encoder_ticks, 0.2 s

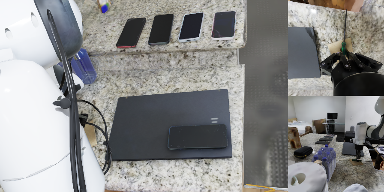R joints 20 21 8 -129 -4 151 35, 474 263 29, -1 2 -100, 5 100 2, 18. Camera -144 -184 789, 69 21 -69, 6 -97 -24
2276,2292,2139,582,1998,3763,2449,18

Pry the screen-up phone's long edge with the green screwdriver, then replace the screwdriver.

2284,2312,2129,606,1974,3756,2477,1
